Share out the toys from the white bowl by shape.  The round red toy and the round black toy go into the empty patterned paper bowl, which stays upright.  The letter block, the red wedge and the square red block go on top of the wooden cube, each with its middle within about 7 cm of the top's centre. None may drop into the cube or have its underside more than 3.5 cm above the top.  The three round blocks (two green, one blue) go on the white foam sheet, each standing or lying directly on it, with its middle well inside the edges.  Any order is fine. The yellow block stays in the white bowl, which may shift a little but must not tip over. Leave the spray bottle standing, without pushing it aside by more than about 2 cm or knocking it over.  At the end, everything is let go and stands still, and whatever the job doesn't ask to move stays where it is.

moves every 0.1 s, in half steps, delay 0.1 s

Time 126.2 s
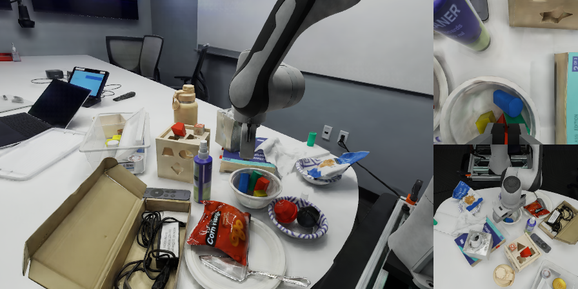C526 R528584405504600496514503599002e576446349

R501514506
R501510506
R498506504
hold
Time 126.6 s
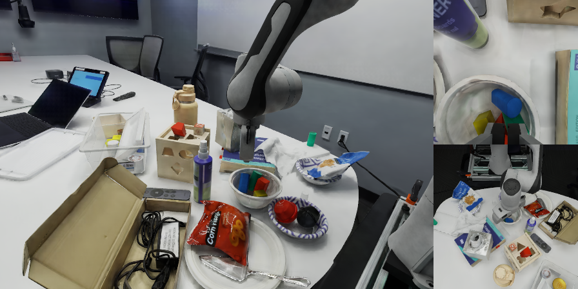C526 R528585405506600496514503599002e575447350

hold
R500496498
R502496498
R502496498
R502496498
R502496498
R502496498
R502496498
R502496498
R502520498
R502544496
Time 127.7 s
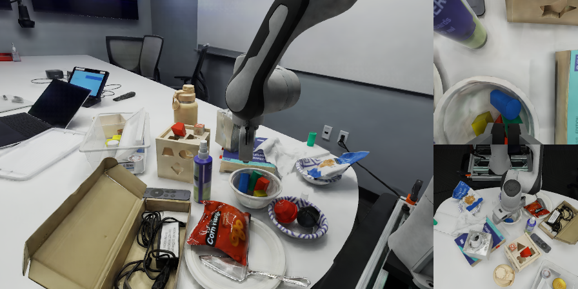C526 R528586406506600496514503599002e573448350

R502562498
R502576504
R503572508506498497500
R499562510508498497500
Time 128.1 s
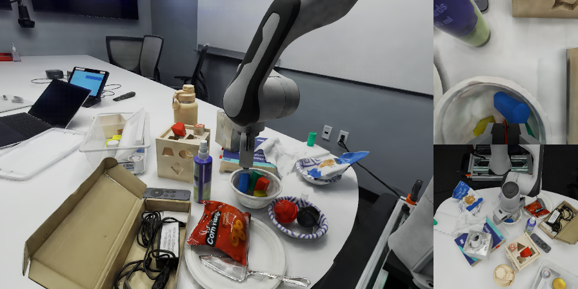C526 R529593404505600493515506599002e570451352

R497544512508498497500
R495528511506500497500
R495518511
R495512509
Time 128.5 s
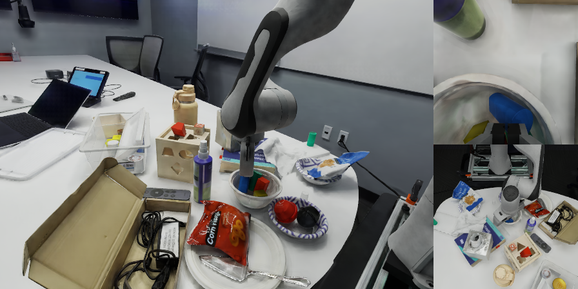C526 R529597404506600494514505599002e567453353

R498512498
R499510488
R500510480
R501510472
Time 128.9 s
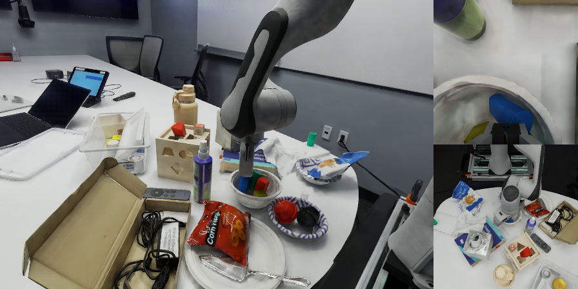C526 R529597403506600494514505599002e567453353

R502510466
R505510457
R509512453
R512512450
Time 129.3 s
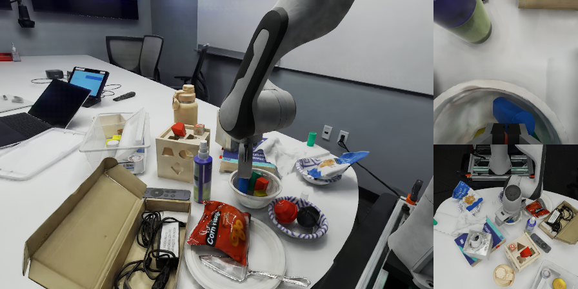C526 R527597401505600494513505599002e567453352

R515514458
R514514466506504497500
R514490478506504497500
R514466486506504497500
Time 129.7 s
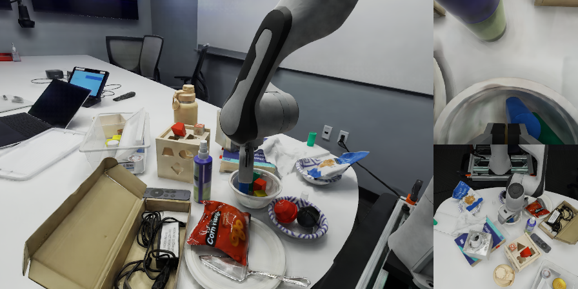C526 R527597396505600493512506599002e567453350

R510464497508504499540
R504466502508502501540
R500472502506502503527
R499480506508502503506
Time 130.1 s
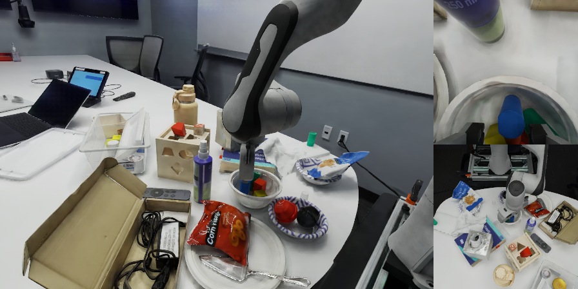C526 R527594397504600495513504599041e569451349

R499486510508500503500
R501488508508500501500
R503490506508500501500
R502490504506500499500
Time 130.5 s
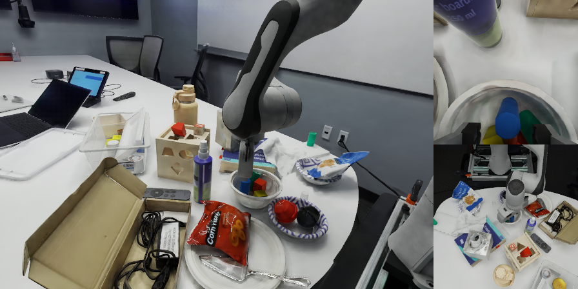C526 R527593398503600496514503599044e569451349

R502492504506500499500
R504492502506500499500
R502492502506500499500
R504492500
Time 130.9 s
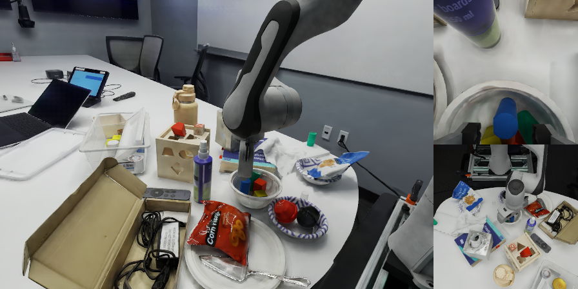C526 R527593399503600498513502599044e570450349

R504494496
R503496494
R503498494
hold
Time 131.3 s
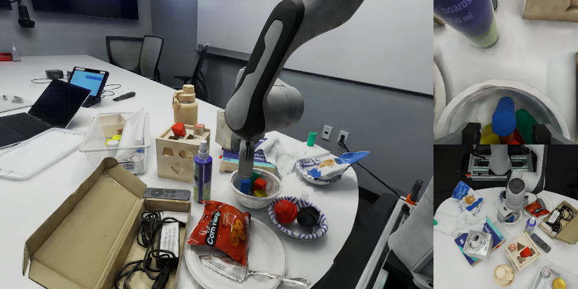C526 R527592399503600499514501599044e570450348

hold
hold
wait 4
R498512502499494494500
R498524502497486490500
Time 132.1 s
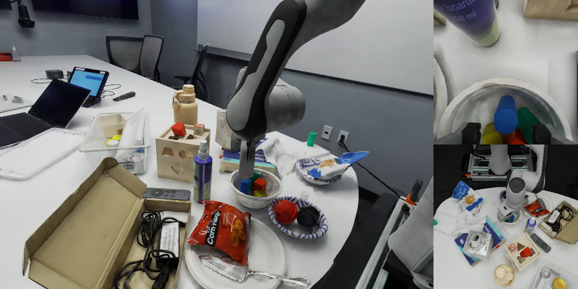C526 R527592398503600499513500599044e570450348

R498538502497488490500
R498550502497492490500
R498558504497494492500
R497558508497494494500
